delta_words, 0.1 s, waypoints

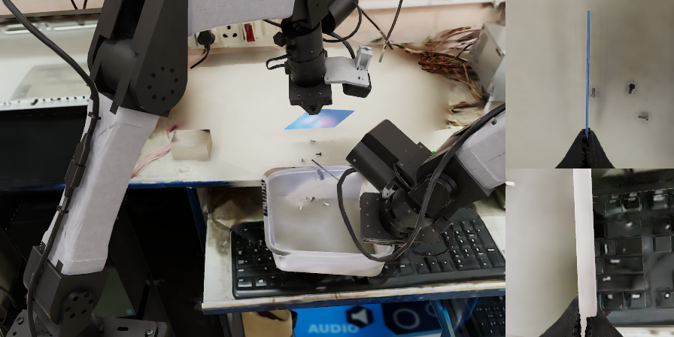R 153 558 452, -9 89 45, 99 13 -5, 3. L 69 468 661, 12 96 25, -5 26 -96, 1. Camera 556, -6 67 74, 100 8 0

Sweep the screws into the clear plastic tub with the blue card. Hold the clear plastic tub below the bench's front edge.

R right 5 down 12 near 11 tipnear 2 ccw 1 close 3 L left 9 down 7 away 19 tipnear 1 ccw 1 tipleft 2 close 1
